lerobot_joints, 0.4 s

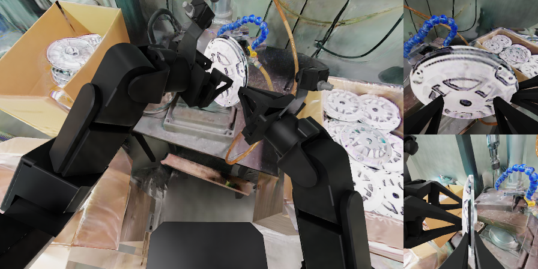R joints 7 3 15 -133 -21 4 40, 460 -53 416, 85 52 -2, 50 -83 -23, 6. L joints 28 -19 -34 123 42 0 -67, 501 -4 423, 51 -74 -44, -82 -57 0, 63. Torso joints 33. Base. Camera 218 25 668, 51 0 -86, 1 -100 0
{"right_j1.pos": 6.6, "right_j2.pos": 2.7, "right_j3.pos": 15.3, "right_j4.pos": -133.1, "right_j5.pos": -20.8, "right_j6.pos": 3.8, "right_j7.pos": 39.9, "right_grip.pos": 6, "left_j1.pos": 28.4, "left_j2.pos": -19.2, "left_j3.pos": -34.0, "left_j4.pos": 123.0, "left_j5.pos": 42.0, "left_j6.pos": -0.2, "left_j7.pos": -66.7, "left_grip.pos": 63, "t1.pos": 33.2, "forward.pos": 0.0, "left.pos": 0.0, "turn_left.pos": 0.0}

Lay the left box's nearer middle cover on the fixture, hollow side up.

{"right_j1.pos": 6.6, "right_j2.pos": 2.7, "right_j3.pos": 15.3, "right_j4.pos": -133.1, "right_j5.pos": -20.8, "right_j6.pos": 3.8, "right_j7.pos": 39.9, "right_grip.pos": 0, "left_j1.pos": 25.6, "left_j2.pos": -26.0, "left_j3.pos": -27.6, "left_j4.pos": 130.5, "left_j5.pos": 46.9, "left_j6.pos": 1.2, "left_j7.pos": -68.1, "left_grip.pos": 64, "t1.pos": 33.2, "forward.pos": 0.0, "left.pos": 0.0, "turn_left.pos": 0.0}
